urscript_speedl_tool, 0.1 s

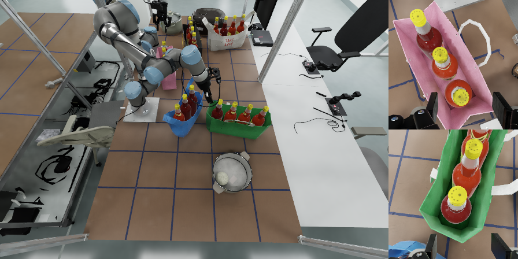R 101 681 610, 37 93 4, 11 0 -99, 66. L -240 633 1231, -14 92 -37, -94 0 35, 65. Camera 1007, 1 86 50, 100 -1 0

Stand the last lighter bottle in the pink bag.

halt
